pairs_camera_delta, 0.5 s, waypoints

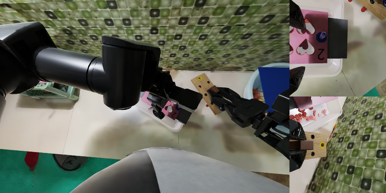R 283 -24 449, -32 -55 77, 89 -45 6, 18. L 106 51 490, 37 43 82, -54 82 -18, 74. Camera 607, -6 -26 -96

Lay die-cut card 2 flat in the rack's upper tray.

R: position x=+0 y=+0 z=+0 grip=-18 | L: position x=+6 y=+5 z=+10 rotation rx=+0.1 ry=-0.1 rz=-0.5 grip=-4
